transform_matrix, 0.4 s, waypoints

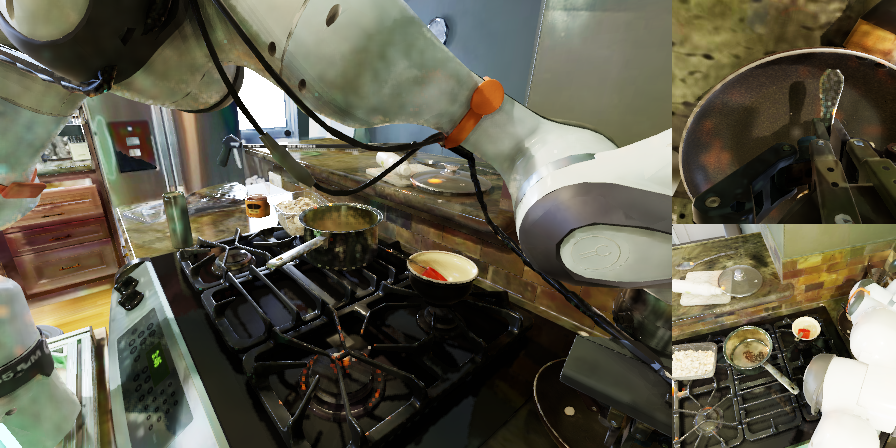R 573 -501 37, 16 5 -99, -17 99 2, 8. Camera 170 -539 394, 53 77 -36, 82 -57 -1
matrix: -0.973 -0.169 0.157 0.573 -0.163 0.985 0.050 -0.501 -0.163 0.023 -0.986 0.037; gripper: 0.008

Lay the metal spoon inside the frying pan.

matrix: -0.974 -0.150 0.170 0.576 -0.148 0.989 0.024 -0.506 -0.172 -0.002 -0.985 0.023; gripper: 0.000
